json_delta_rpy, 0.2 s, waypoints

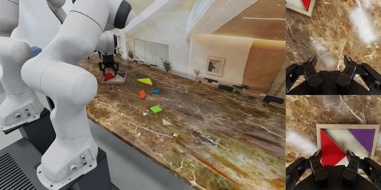R 533 176 28, 0 0 -100, 58 -81 0, 64. L 580 390 87, 0 0 -100, -82 57 0, 70. Camera -206 -698 578, 66 52 -54, 62 -79 0

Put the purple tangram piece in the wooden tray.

{"right": {"position": {"x": -0.8, "y": 2.1, "z": 0.7}, "rotation": {"roll": 0.1, "pitch": 0.3, "yaw": 0.3}, "grip": 0.28}, "left": {"position": {"x": -0.5, "y": -0.4, "z": 0.8}, "rotation": {"roll": 0.3, "pitch": 0.2, "yaw": 0.7}}}
